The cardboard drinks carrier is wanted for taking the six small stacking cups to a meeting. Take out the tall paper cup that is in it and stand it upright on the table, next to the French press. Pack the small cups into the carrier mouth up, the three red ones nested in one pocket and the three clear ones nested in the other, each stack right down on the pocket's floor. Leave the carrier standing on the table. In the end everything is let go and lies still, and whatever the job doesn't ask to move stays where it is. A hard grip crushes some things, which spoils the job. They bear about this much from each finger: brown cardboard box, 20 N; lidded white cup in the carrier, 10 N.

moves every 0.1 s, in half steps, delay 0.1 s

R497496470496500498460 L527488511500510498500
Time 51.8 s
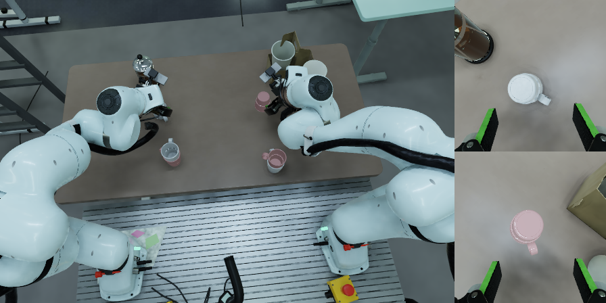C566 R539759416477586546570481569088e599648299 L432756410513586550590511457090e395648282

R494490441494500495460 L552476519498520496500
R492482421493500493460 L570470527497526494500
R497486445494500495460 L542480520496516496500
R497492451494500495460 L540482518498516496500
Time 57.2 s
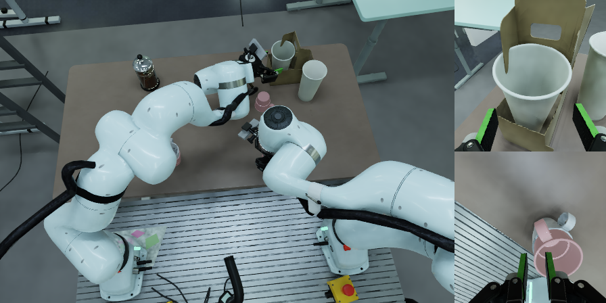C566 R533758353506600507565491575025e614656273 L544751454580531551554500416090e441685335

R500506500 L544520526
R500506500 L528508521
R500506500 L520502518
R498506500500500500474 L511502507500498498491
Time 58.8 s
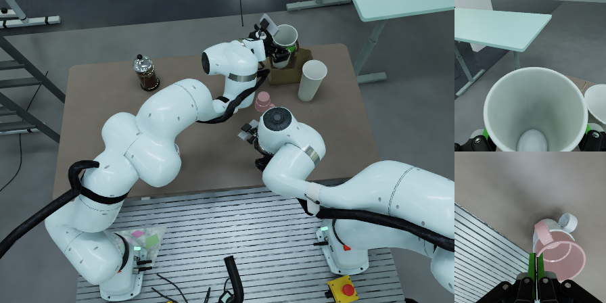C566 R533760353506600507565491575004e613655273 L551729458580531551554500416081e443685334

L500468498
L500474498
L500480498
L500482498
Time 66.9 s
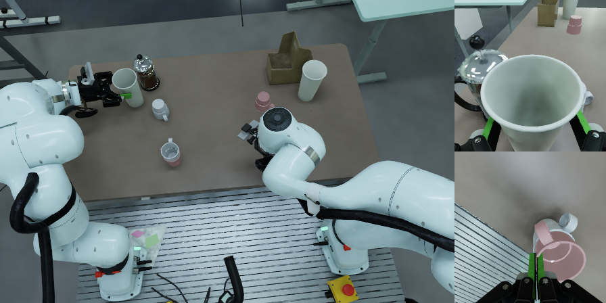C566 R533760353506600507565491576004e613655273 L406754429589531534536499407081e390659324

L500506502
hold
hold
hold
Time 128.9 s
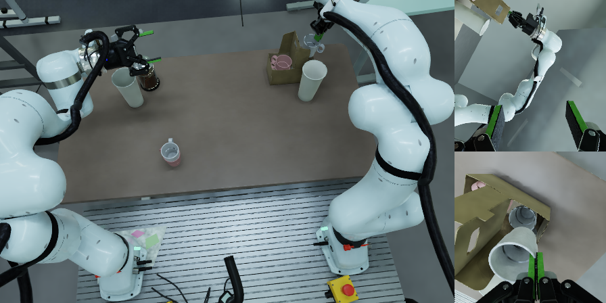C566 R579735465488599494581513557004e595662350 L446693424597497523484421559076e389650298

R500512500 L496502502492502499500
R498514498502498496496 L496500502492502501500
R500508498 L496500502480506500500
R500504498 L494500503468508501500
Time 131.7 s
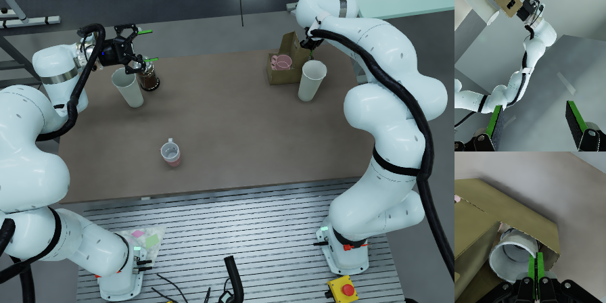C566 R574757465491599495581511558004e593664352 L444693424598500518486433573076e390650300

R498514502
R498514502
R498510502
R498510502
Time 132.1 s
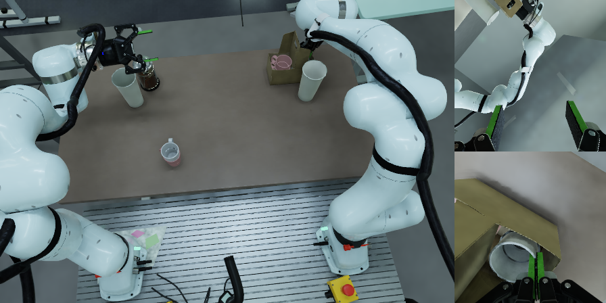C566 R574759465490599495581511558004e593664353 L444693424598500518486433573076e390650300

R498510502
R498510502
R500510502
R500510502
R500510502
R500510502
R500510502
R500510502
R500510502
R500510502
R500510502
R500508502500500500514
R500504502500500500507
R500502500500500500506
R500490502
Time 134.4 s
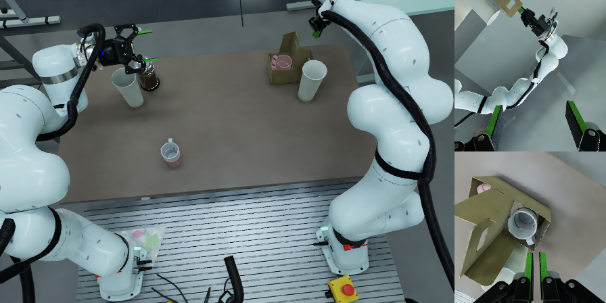C566 R577728465490599495580511559010e594662349 L444693424598500518486433573076e390650300

R461436446500482500500
R457464446500482498500
R455484445500482498500
R471488467500488498500
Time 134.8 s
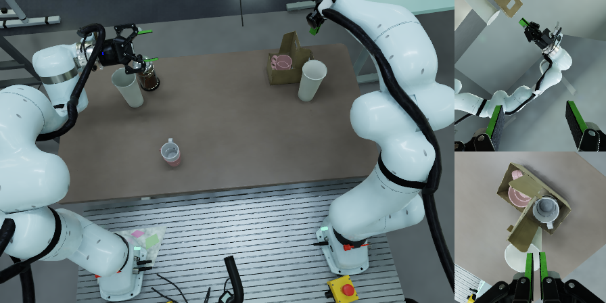C566 R569717455491599493572511569010e594658342 L444693424598500518486433573076e390650300

R471488465500486500500
R464492458500482500500
R443492446500478500500
R463488462502486500500
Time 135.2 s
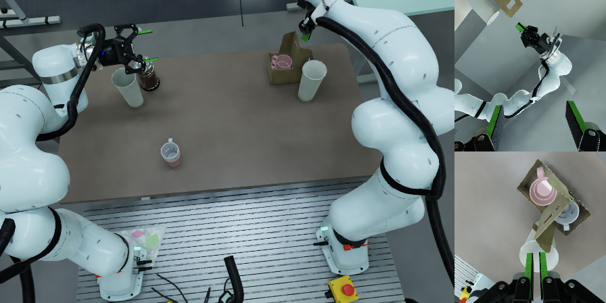C566 R561716448492599492563511577010e593656337 L444693424598500518486433573076e390650300

R471500471502486500515
R461510470502480500515
R438510456502476498513
R459500468502484498500
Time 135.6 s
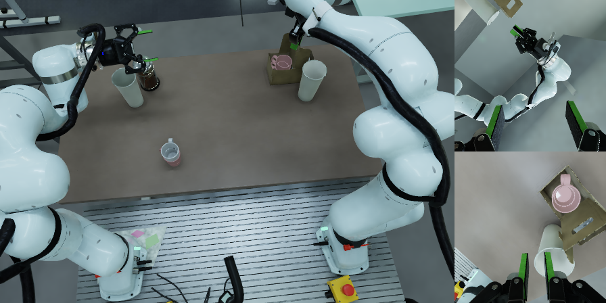C566 R551717441493599492552511585024e591654332 L444693424598500518486433573076e390650300

R468502473502484500500
R459510470500480500500
R438514456502476500500
R461504470502484498500
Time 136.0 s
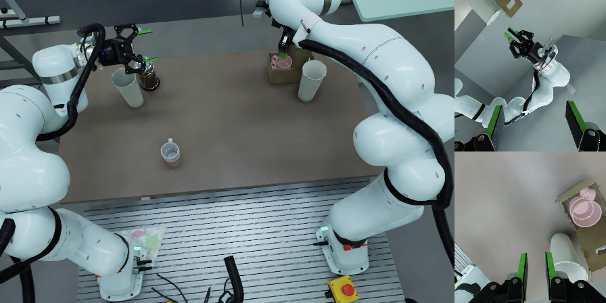C566 R541719434494599492539510592025e590653329 L444693424598500518486433573076e390650300

R470504475502486500500
R459508470500480500500
R438514458502476500500
R459506472502484498500
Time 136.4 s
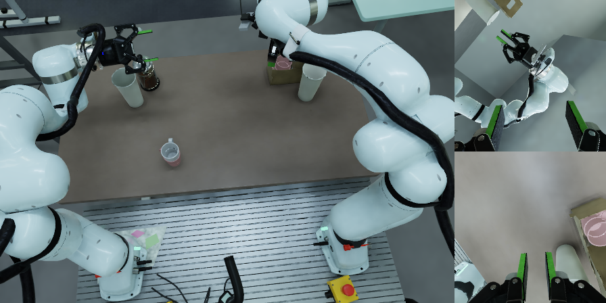C566 R532722428495600492526509596025e589652326 L444693424598500518486433573076e390650300

R468504475502486498500
R459506470502480500500
R438512458502476500500
R462506472502484500500
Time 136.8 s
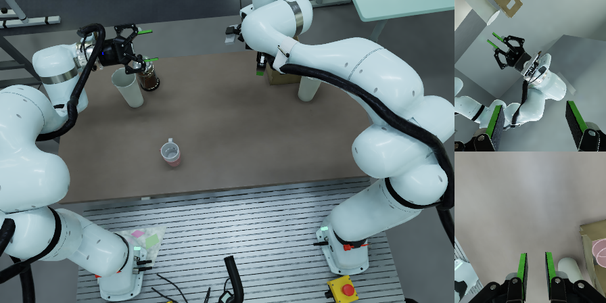C566 R522725421497600493512508599025e587652325 L444693424598500518486433573076e390650300

R468506477500486498500
R459508472500480498500
R438512460502476498500
R460506476502484500500
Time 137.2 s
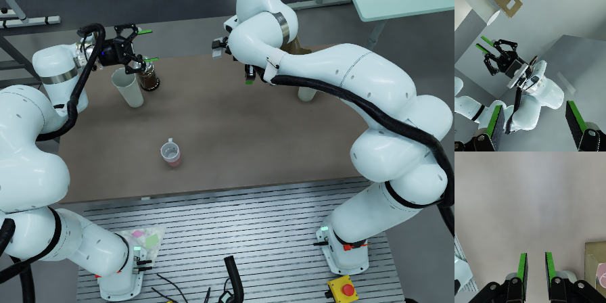C566 R512728415498600493498507600025e585652324 L444693424598500518486433573076e390650300

R468506479502486500500
R457508472500480500500
R436514458500476500500
R460508476500484498500
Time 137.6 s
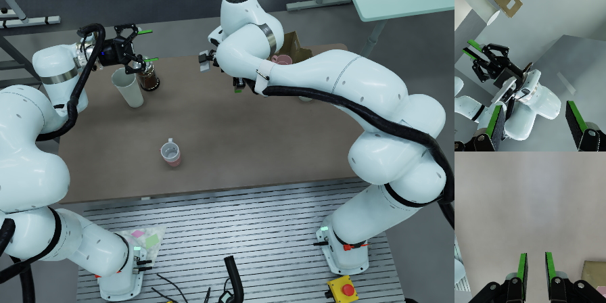C566 R502730408499600493484507598025e583652324 L444693424598500518486433573076e390650300

R466504483502484498500
R454506475500480500500
R436512458500476500500
R460506476500484498500
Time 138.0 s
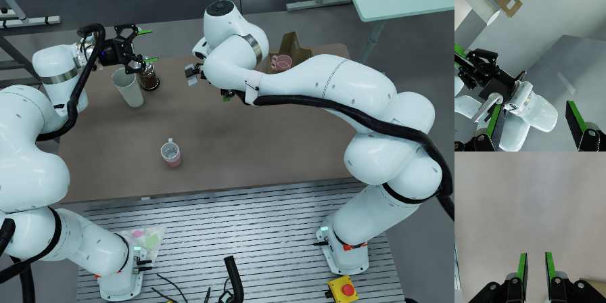C566 R492733402500600493470507595025e580653325 L444693424598500518486433573076e390650300

R466504483502486498500
R454504474500480500500
R438512460500476498500
R460506478500486498500
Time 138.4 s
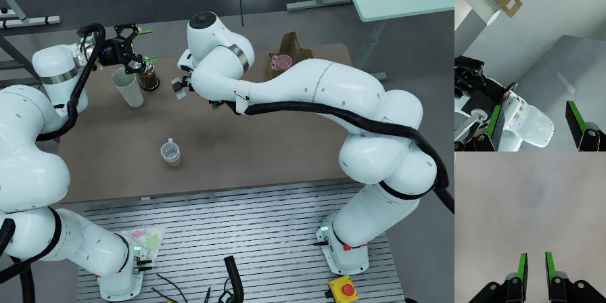C566 R483736396502600494457506590025e577655327 L444693424598500518486433573076e390650300

R464504482500486498500
R456504474500480500500
R438512460500476498500
R458508476500484498500
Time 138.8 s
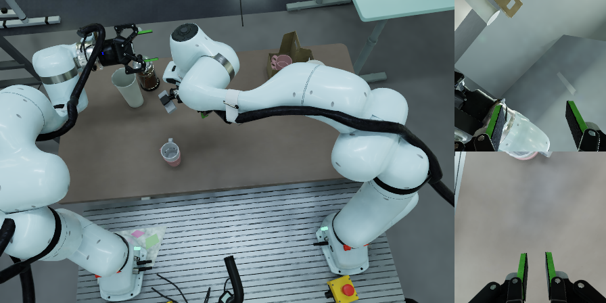C566 R473739389503600494445507583025e572657329 L444693424598500518486433573076e390650300

R464504482500484500500
R456504476500480500500
R440510460500476498500
R458508476500484498500
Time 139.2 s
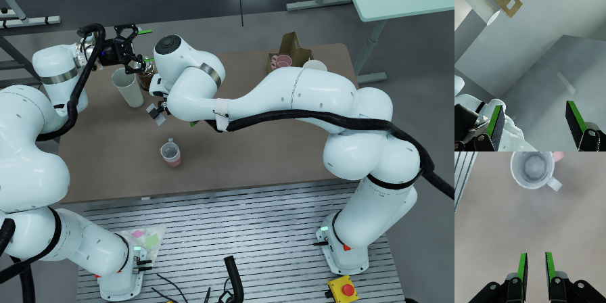C566 R463741383504600494434507574025e567660332 L444693424598500518486433573076e390650300

R464504482500486498500
R456502476500482498500
R438510460500476498500
R456508478500484498500
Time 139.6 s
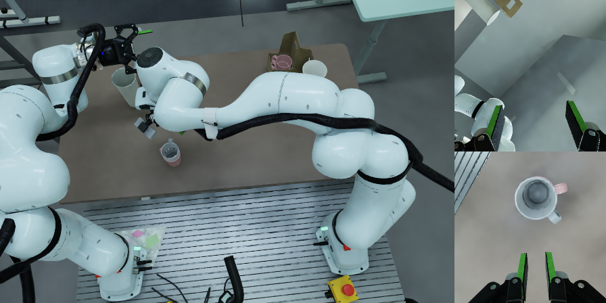C566 R454744377505600495424507564025e561664334 L444693424598500518486433573076e390650300

R469502489500488498500
R471498485500486498500
R462504474500486498500
R471504483500490498500
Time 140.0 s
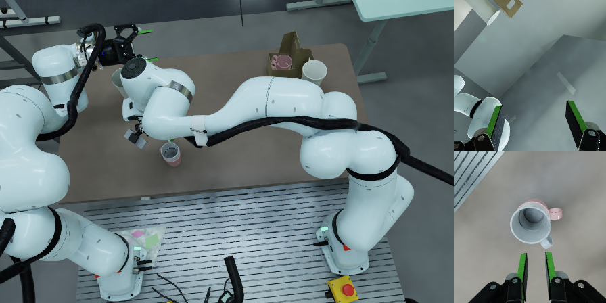C566 R446747372507600496417508556025e555669335 L444693424598500518486433573076e390650300

R480498494500492500500
R484496494500492500500
R487498491500494500500
R490496495
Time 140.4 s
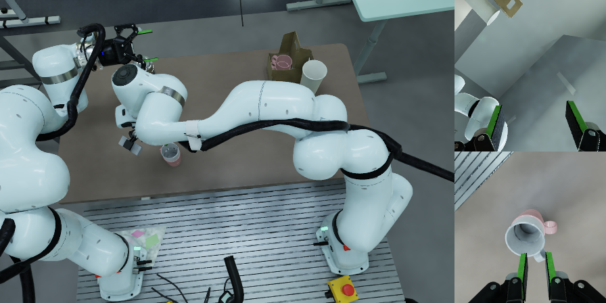C566 R441748369507600496414508550025e551672336 L444693424598500518486433573076e390650300

R492496497500490498500
R490496497500480498500
R486498495500478498500
R490496497500484498500
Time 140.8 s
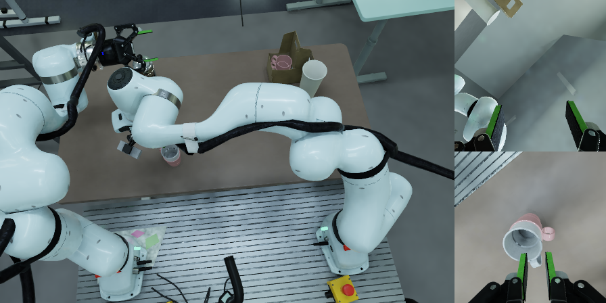C566 R439749368508600496409509541025e549674336 L444693424598500518486433573076e390650300

R498494502500492498500
R502492502
R502494502
R502494502
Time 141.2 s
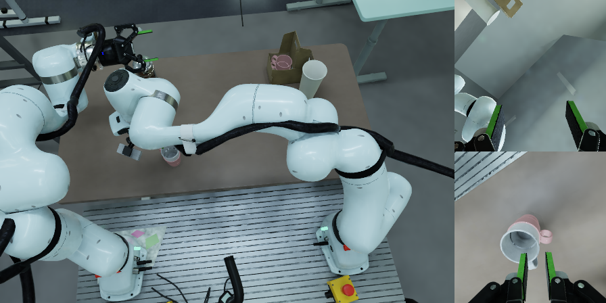C566 R438749368509600497407509536025e547676336 L444693424598500518486433573076e390650300

R502494502
R502494502
R502494502
hold
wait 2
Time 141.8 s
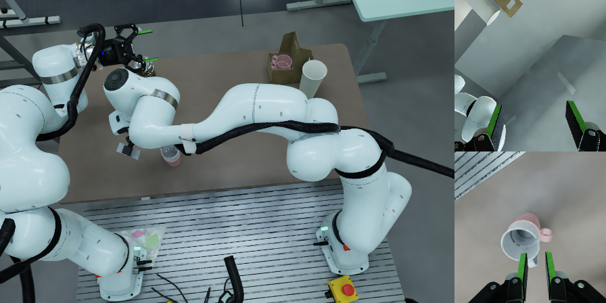C566 R438748368509600497407509536025e547676336 L444693424598500518486433573076e390650300

hold
R500520502500504500500
R502536504
R500536504500504502500
R500528504
R500520500
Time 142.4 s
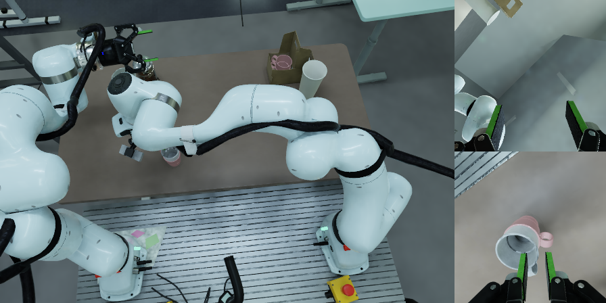C566 R438754369509600496408509538025e548676337 L444693424598500518486433573076e390650300

R502524498
R500522498
R502516500
R500516500
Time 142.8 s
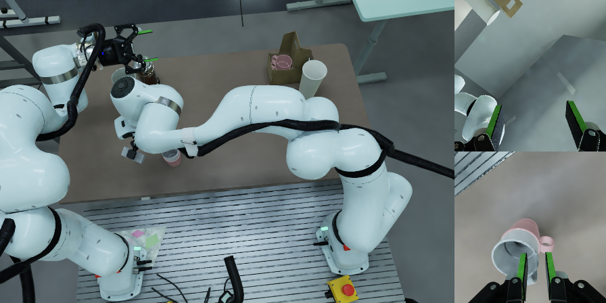C566 R439758368508600496408509538025e548676337 L444693424598500518486433573076e390650300

R500510500
R500510500
R500510500
R500510500500502500474
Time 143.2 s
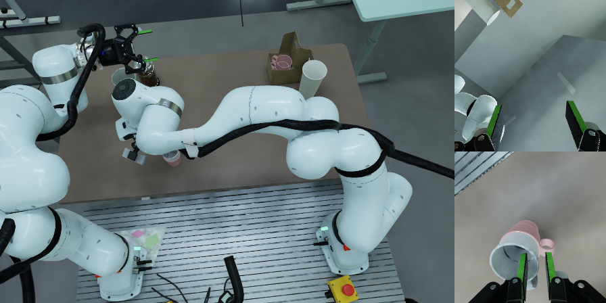C566 R439760368508600496408509538025e548676338 L444693424598500518486433573076e390650300

R500506502500502500474
R500504502500500500477
R500504502500500500487
R498504500500500500495
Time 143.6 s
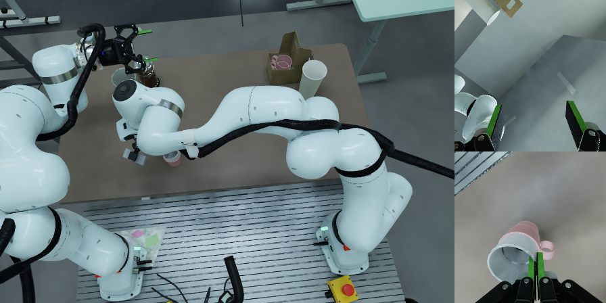C566 R439761368509600496408509539004e548676338 L444693424598500518486433573076e390650300

R498504500500500500495
R498504500500500500495
R498504500
R498504500
R500504500
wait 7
R502474500
R504444502
R506416503
R508434501
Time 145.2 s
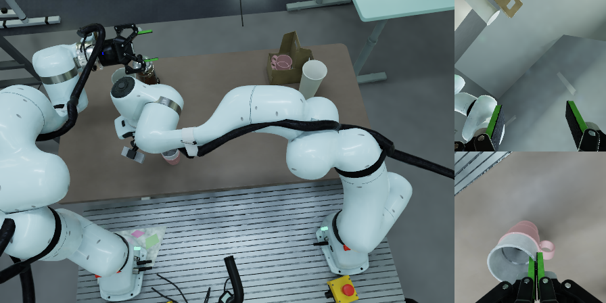C566 R439755369508600496408509539004e548676337 L444693424598500518486433573076e390650300

R523458512500506500495
R540466528500510500495
R553448537500512500495
R536458520498506500495
